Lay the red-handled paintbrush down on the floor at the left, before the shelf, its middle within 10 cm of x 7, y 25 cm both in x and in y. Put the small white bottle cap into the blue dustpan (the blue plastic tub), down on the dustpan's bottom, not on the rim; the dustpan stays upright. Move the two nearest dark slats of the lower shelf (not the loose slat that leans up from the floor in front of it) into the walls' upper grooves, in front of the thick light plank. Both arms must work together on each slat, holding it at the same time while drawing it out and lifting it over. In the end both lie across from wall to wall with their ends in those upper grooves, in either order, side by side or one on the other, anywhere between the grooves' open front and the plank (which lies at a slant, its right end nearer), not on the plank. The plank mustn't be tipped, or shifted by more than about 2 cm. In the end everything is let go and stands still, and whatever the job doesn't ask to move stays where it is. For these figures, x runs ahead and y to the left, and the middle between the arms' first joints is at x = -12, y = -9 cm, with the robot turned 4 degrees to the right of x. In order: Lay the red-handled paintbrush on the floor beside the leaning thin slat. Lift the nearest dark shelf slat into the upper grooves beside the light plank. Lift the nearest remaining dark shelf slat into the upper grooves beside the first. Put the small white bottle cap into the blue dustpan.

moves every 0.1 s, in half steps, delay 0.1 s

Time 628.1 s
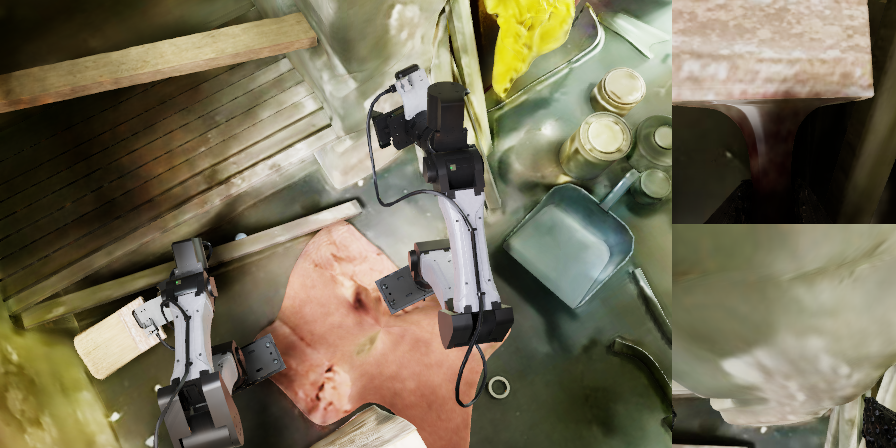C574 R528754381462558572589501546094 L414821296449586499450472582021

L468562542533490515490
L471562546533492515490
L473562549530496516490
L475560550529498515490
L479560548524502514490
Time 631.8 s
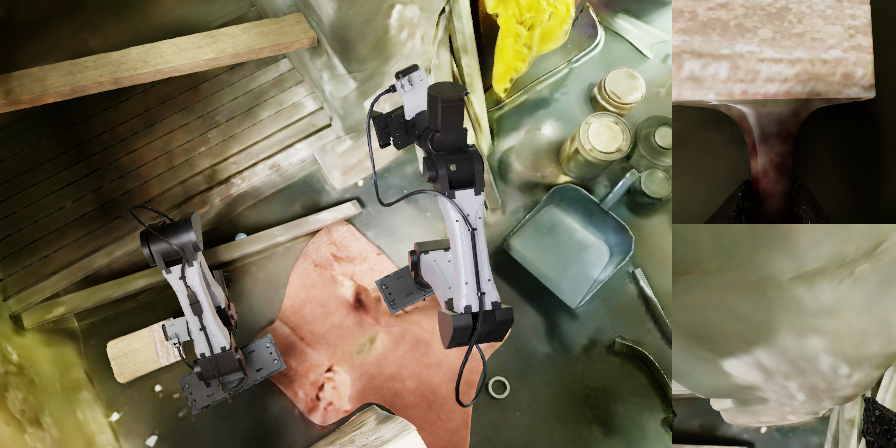C574 R528754381462558572589501546094 L416869289450586493467489594021

hold
hold
hold
R500500500500500500490 L501498498498500499540
R500500500500500500490 L501498498498500499540
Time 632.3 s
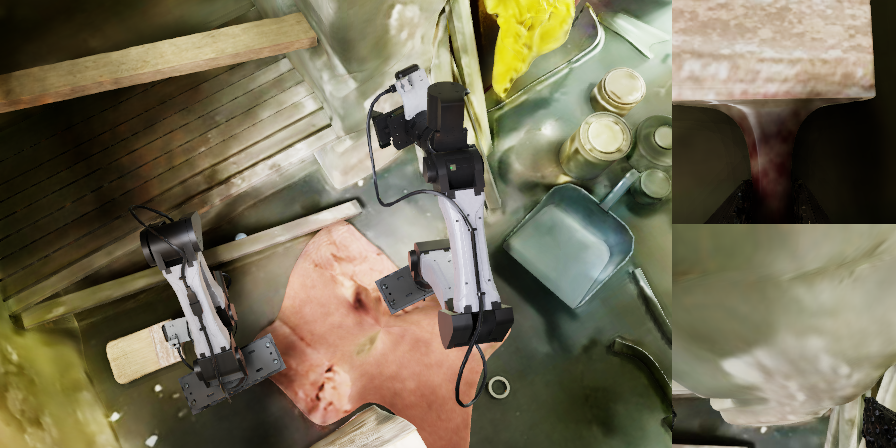C574 R528754381462558572589501546092 L416869288450586493467489594025

R504500489494506487494 L512480491493502496540
R509500477486512473500 L526466480488502488514
R516492472485522463500 L534470474483506478508
R528482472489532459500 L540486463475508464500
R526476476499536458500 L549504448466512455500
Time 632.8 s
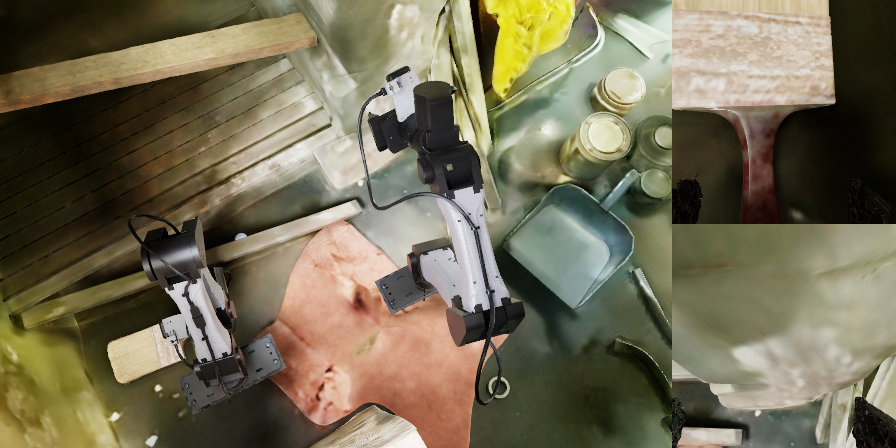C574 R526753378470565570589493545085 L416862289449586493469489594071

R518470481507536457500 L559510444463518448500
R493462484517526464500 L550500467477520445500
R478458490525520473500 L538488490489518440500
R467464492531514479500 L510472515509512450500
R460466493534510485500 L493464531523512458500
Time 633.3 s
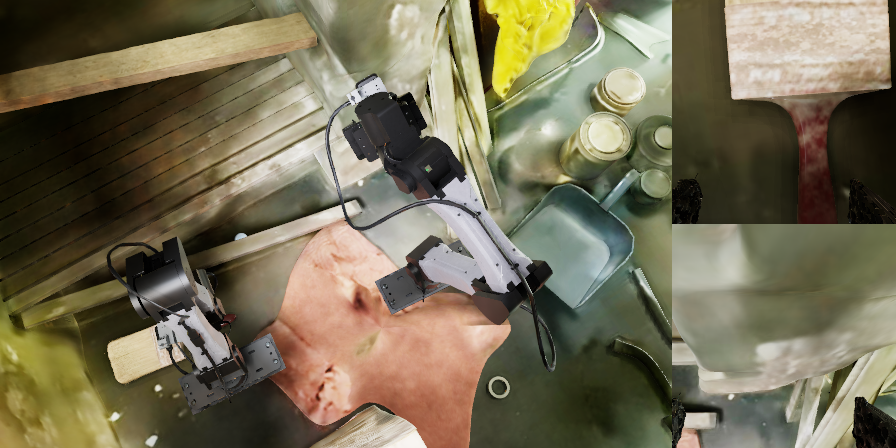C574 R518750374487566574587472541085 L419859283467593485471505595071

R480470502528512491500 L502478529519514467500
R473474503531510495500 L493476535527516474500
R460480502535506495500 L482470538533514480500
R461486500530502497500 L479472539532510484500
R453492500533500496500 L471464546537514492500
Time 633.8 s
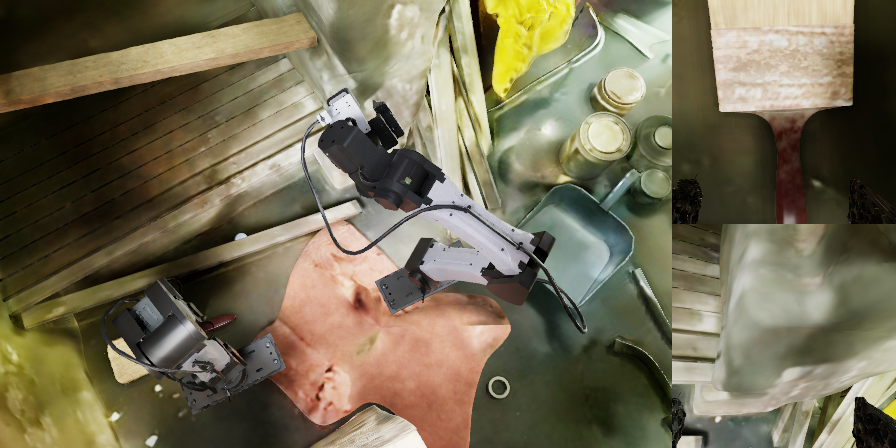C574 R508748370487556582582460540085 L413852284474597497468495595071

R447490499538498499500 L467460548541516494500
R434500486544492496500 L453446549550514502500
R428502481545486494500 L443438553553516508500
R437506481547486495500 L447436555556520512500
R442506480546484497500 L448434553556522515500
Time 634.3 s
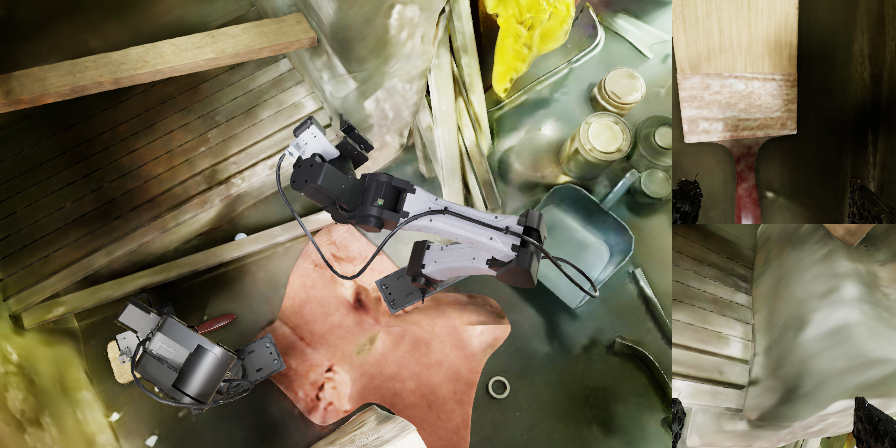C574 R495753366480541589574448541085 L403844286469594515466475591071

R453510477543484498500 L448428553556524519500
R460504474540482498500 L443420553557524525500
R469496475538482502500 L442414554557526529500
R470496476536482502500 L439408552560526533500
R471498474535482504500 L436400553559526537500
